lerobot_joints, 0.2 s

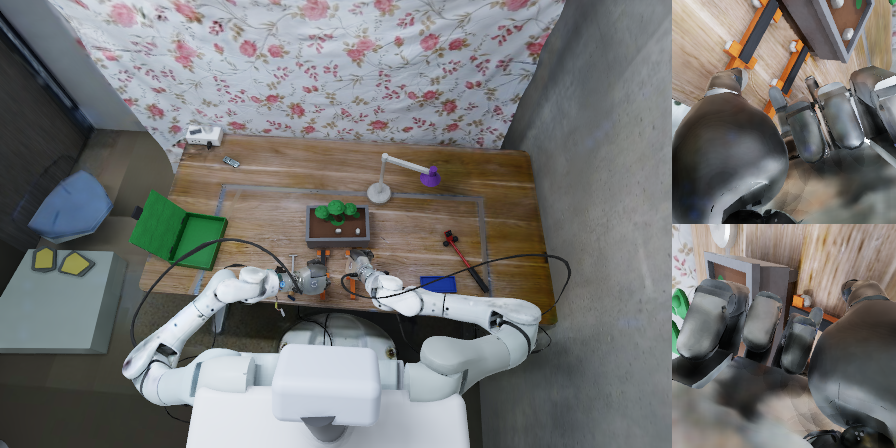R joints -3 -66 -96 -138 -80 -11 46, 425 -92 66, 27 -23 -93, -65 -76 0, 28, tips 31 -139 245, 31 -177 244, 29 -143 144, 51 -139 138, 63 -149 117. L joints 61 58 13 -138 90 -50 -8, 364 71 116, 59 3 -80, 15 -99 8, 29, tips -44 149 229, -42 188 229, -14 157 133, 6 159 130, 24 168 117. Camera -83 -30 1392, 45 3 -89, 4 -100 -1
{"right_j1.pos": -3.4, "right_j2.pos": -66.2, "right_j3.pos": -95.7, "right_j4.pos": -138.4, "right_j5.pos": -80.0, "right_j6.pos": -11.5, "right_j7.pos": 45.6, "right_grip.pos": 30, "right_thumb_x.pos": 30.6, "right_thumb_y.pos": -139.4, "right_thumb_z.pos": 244.9, "right_index_x.pos": 30.5, "right_index_y.pos": -176.6, "right_index_z.pos": 243.8, "right_middle_x.pos": 28.7, "right_middle_y.pos": -142.7, "right_middle_z.pos": 144.4, "right_ring_x.pos": 50.8, "right_ring_y.pos": -139.0, "right_ring_z.pos": 138.1, "right_little_x.pos": 63.1, "right_little_y.pos": -148.5, "right_little_z.pos": 117.5, "left_j1.pos": 61.1, "left_j2.pos": 58.0, "left_j3.pos": 13.1, "left_j4.pos": -137.6, "left_j5.pos": 90.0, "left_j6.pos": -49.8, "left_j7.pos": -8.3, "left_grip.pos": 31, "left_thumb_x.pos": -44.1, "left_thumb_y.pos": 149.3, "left_thumb_z.pos": 229.1, "left_index_x.pos": -41.8, "left_index_y.pos": 188.1, "left_index_z.pos": 228.6, "left_middle_x.pos": -14.0, "left_middle_y.pos": 157.1, "left_middle_z.pos": 132.9, "left_ring_x.pos": 5.7, "left_ring_y.pos": 159.3, "left_ring_z.pos": 130.0, "left_little_x.pos": 23.5, "left_little_y.pos": 167.9, "left_little_z.pos": 116.6}

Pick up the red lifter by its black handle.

{"right_j1.pos": -4.7, "right_j2.pos": -65.9, "right_j3.pos": -95.2, "right_j4.pos": -137.6, "right_j5.pos": -80.0, "right_j6.pos": -14.9, "right_j7.pos": 46.7, "right_grip.pos": 37, "right_thumb_x.pos": 30.3, "right_thumb_y.pos": -138.4, "right_thumb_z.pos": 245.3, "right_index_x.pos": 30.2, "right_index_y.pos": -177.9, "right_index_z.pos": 244.3, "right_middle_x.pos": 28.7, "right_middle_y.pos": -142.7, "right_middle_z.pos": 144.4, "right_ring_x.pos": 50.8, "right_ring_y.pos": -139.0, "right_ring_z.pos": 138.1, "right_little_x.pos": 63.1, "right_little_y.pos": -148.6, "right_little_z.pos": 117.4, "left_j1.pos": 58.7, "left_j2.pos": 54.4, "left_j3.pos": 18.1, "left_j4.pos": -138.2, "left_j5.pos": 91.4, "left_j6.pos": -50.1, "left_j7.pos": -11.6, "left_grip.pos": 34, "left_thumb_x.pos": -44.1, "left_thumb_y.pos": 149.3, "left_thumb_z.pos": 229.1, "left_index_x.pos": -41.6, "left_index_y.pos": 187.7, "left_index_z.pos": 228.4, "left_middle_x.pos": -14.0, "left_middle_y.pos": 157.1, "left_middle_z.pos": 132.9, "left_ring_x.pos": 5.7, "left_ring_y.pos": 159.3, "left_ring_z.pos": 130.0, "left_little_x.pos": 23.5, "left_little_y.pos": 167.9, "left_little_z.pos": 116.6}
